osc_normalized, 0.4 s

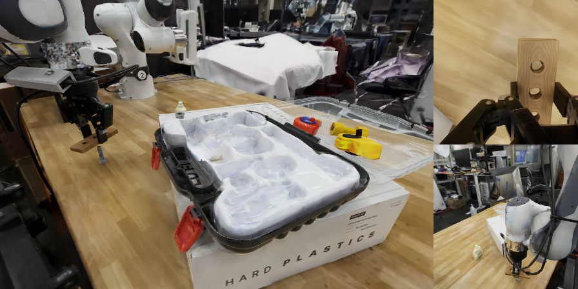R 376 174 76, -1 0 -100, -35 94 1, 40. Camera 196 -368 330, 67 55 -50, 64 -77 0

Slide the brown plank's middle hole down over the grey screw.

[0.003, -0.016, -0.046, 0.000, 0.000, 0.000, 0.99]
